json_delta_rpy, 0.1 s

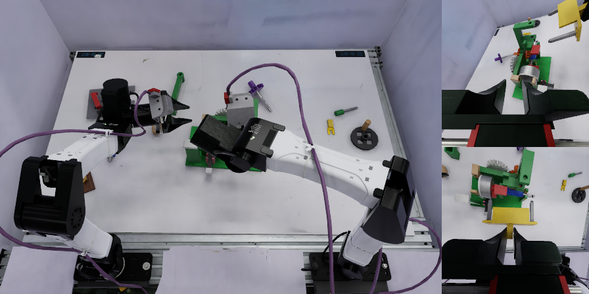R 245 -36 219, 70 -8 -71, 2 -99 13, 12. L 371 114 193, 27 -95 -17, -92 -20 -32, 34. Camera -155 3 955, 48 2 -88, 0 -100 -2

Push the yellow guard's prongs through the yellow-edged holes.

{"right": {"position": {"x": -3.5, "y": 2.9, "z": -14.0}, "rotation": {"roll": 0.5, "pitch": -1.3, "yaw": 0.1}, "grip": 0.00}, "left": {"grip": 0.42}}
